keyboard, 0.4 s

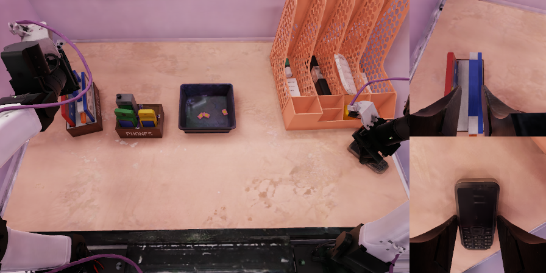R 484 683 317, -17 96 20, 76 0 65, 50. L -366 523 464, -24 43 87, 96 -2 28, 27. Camera 701, 0 88 48, 100 0 0

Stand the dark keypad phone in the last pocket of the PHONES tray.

R> a7 r25 w2 i1 e2 j2 x44 L> d29 r7 s13 k5 e7 l3 z14
